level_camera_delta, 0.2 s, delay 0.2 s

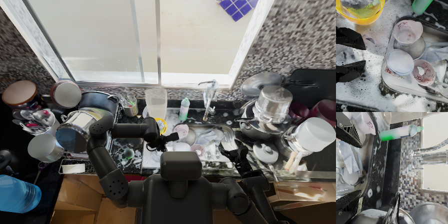R 410 1168 514, -18 35 92, 98 1 19, 95. L 3 1234 484, 21 95 24, 28 18 -94, 28. Camera 1413, 2 85 53, 100 -2 0

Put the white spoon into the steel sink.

R500500500500500500499 L441508515516509505499
